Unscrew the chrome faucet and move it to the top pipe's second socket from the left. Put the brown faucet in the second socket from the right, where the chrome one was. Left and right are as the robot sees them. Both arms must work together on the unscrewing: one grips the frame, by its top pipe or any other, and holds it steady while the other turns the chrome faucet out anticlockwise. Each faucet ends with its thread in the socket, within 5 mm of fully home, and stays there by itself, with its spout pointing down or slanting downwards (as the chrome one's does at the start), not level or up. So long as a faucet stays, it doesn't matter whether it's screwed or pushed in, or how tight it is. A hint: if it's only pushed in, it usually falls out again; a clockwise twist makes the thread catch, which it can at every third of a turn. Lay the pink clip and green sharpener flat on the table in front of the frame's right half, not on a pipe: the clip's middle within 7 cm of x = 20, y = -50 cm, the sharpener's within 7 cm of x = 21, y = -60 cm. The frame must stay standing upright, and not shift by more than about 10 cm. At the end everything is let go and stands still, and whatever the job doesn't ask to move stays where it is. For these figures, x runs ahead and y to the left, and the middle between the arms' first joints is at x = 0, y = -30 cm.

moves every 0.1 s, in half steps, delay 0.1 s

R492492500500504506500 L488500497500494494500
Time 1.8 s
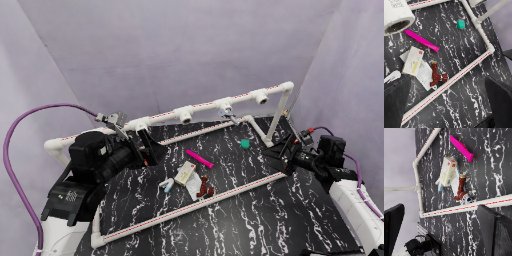C548 R568654352438539568552585499091 L471618339547532582581448474092

R486484497499508514500 L476500497503490488500
R474468496500514526494 L456498491505480476500
R462448494504518534494 L437482488512474469500
R454428497508522541490 L431464484518470461494
R454416501509526545494 L433454484523470457494
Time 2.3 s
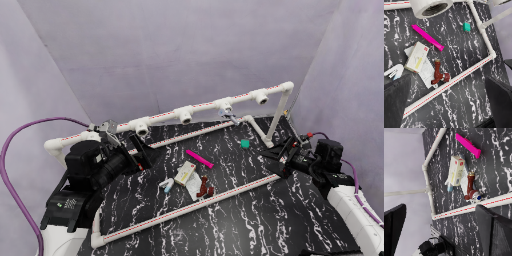C548 R564653350438536570542590491086 L463624338540532586579441485092

R456416505509530547490 L437456486523472457493
R460418506507532549494 L439462488521472457500
R461418508507532551490 L439464488521472457500
R465414508507534551494 L439464486521472457500
R467414508507536553491 L437464486521472457495
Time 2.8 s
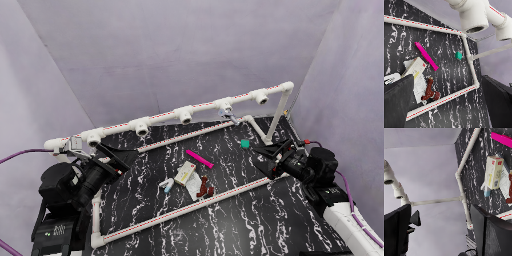C548 R553643348442520579514598485071 L447622335522517596563422500085

R469414508507536553494 L437462486521472457495
R473414508507538553491 L437464486520474459494
R477414509507540553494 L437468484520474459500
R481416509507540555491 L437468484520472461500
R484416507507540555494 L437470482520472461500
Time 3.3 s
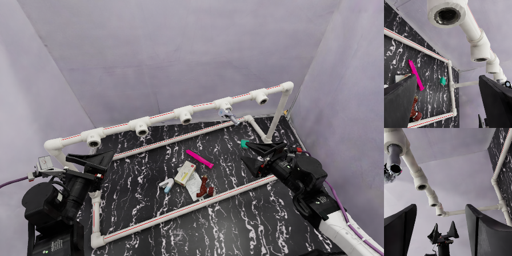C548 R542633347451508587486597483059 L432621332501507600540409506078

R487416519507540553491 L437470482518472461495
R484416531507540553495 L433472482518472461495
R488426559508534541500 L433474484518472461495
R493424578512526531500 L435476484518472463500
R506426560515518523500 L457476487516482473500
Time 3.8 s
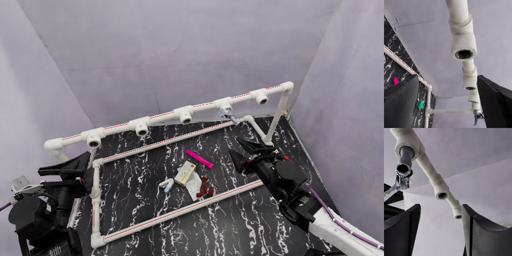C548 R534629352464504593465592483051 L418620330481504598515401506072

R512430535517512517500 L456476497513482477500
R513436509517508515500 L456476505513482481500
R512438503517506513500 L453480509511480483500
R510440503515506511500 L459480518511484489500
R510444503513504511500 L469480522508488494500
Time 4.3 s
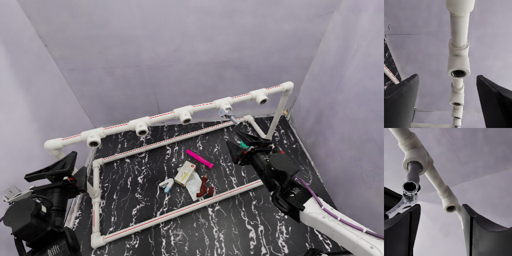C548 R534627356467501594462591485051 L412619330473503596501400504072

R508446500513504511500 L477478523508492500500
R508448500513504511500 L485472519510496505500
R508448500513504509500 L491464517512498507500
R508448500513504509500 L493462516511498509500
R508448500513504509500 L495462518511498509500
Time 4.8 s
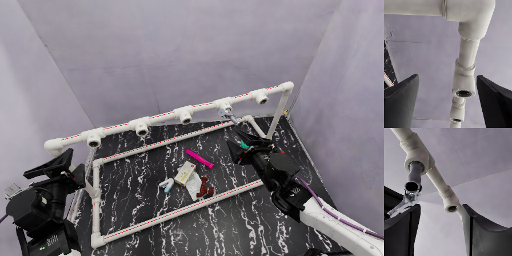C548 R535627356467501594461591486051 L408622335469506595496400505072

R508448500513504511500 L495460516511498509500
R508448500513504511500 L495458510511498509500
R506452500511504509500 L496456504511498509500
R506460500510502507500 L498454500511500509500
R506462500510502507500 L500454500513500509500
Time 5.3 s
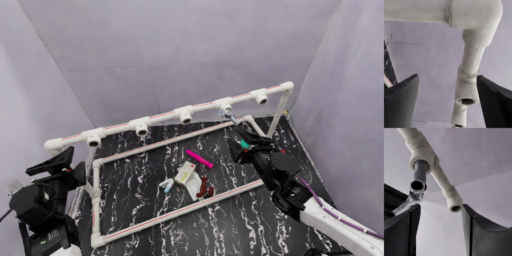C548 R535625356468499595460591488051 L407623337469507595496400506072

R506466500510502507500 L502454500511500509500
R506466500510502507500 L502454498511500509500
R506468500508502506500 L500456498511500509500
R504468500508502506500 L502456498511500509500
R504468500508502506500 L500456498511500509500
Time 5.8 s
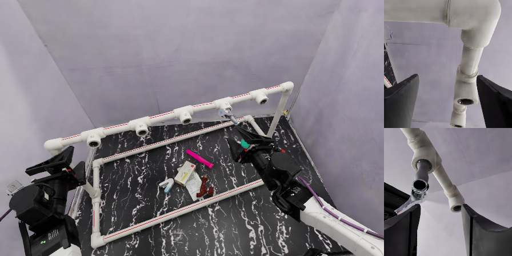C548 R535624356468498595460591488051 L407623337469506595496400505072

R504468500508502506500 L500456498511500509500
R506468500508502506500 L500456498511500509500
R504468500508502506500 L502456498511500509500
R504468500508502504500 L502456500511500509500
R504468500508502504500 L502458498511500509500
R504468500508502504500 L500456498511500509500
R506470500508502506500 L500458498511500509500
R504470500508502506500 L500458498509500509500
R504474500508502504500 L502458498509500509500
R504476500506502504500 L502458498510500507500
R504476500506502504500 L502458498510500507500
R504476500506502504500 L500458498509500509500
R504478500506502504500 L500458498509500509500
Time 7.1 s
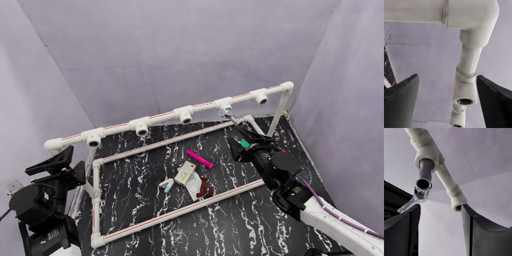C548 R535623357468497595459591489051 L407622337469506595496400505072

R504480500506502504500 L500458498509500509500
R504480498506502504500 L502458498509500509500
R504484498 L502458498509500509500
R504484498 L502464498510500507500
R502486498 L500472498508500506500
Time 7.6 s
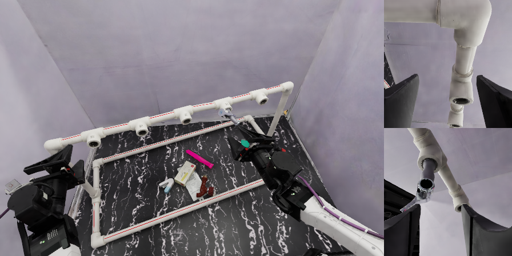C548 R535622357469496595458590490051 L407621337469505595497400504072

R502486498 L500474498508500506500
R502486498 L500474500508500506500
R500482508 L503470510508500506500
R497476518 L505468522508500504500
R492472534 L502464538506500504500
R489476543 L501460544508498506500
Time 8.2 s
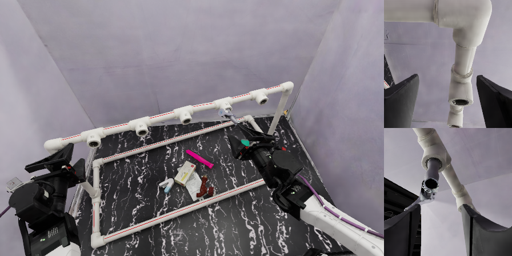C548 R535620358470495595457590492051 L407621339470505595497400504072

R487484541 L497456542510496507500
R488492527 L496460526510496507500
R487494519 L493460520510496507500
R487496515500494500500 L491462517510496507500
R485498517500494500500 L493462520510498507500
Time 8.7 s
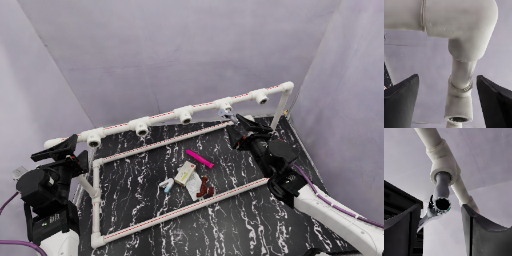C548 R535617365472494596457590493051 L407619346470505595497400505072

R487498519500494500500 L495466520510498507500
R487500515500494500500 L495466516510498507500
R487498515500494500500 L497466516510498507500
R487496513500494500500 L495464516510498507500
R487496511500494500500 L497464514510498507500
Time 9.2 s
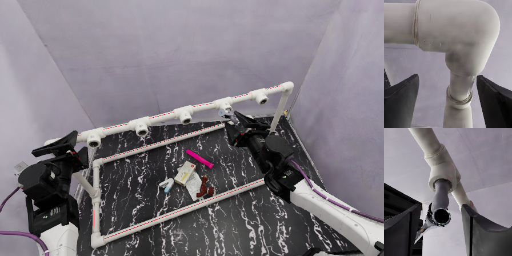C548 R534617368472494596457590493051 L406619350469505595497400505072

R490498507 L498466508510500507500
R490502503 L500466504510500507500
R490504503 L500466500510500507500
R490504503 L500468500510500505500
R492504502 L500468500508500504500
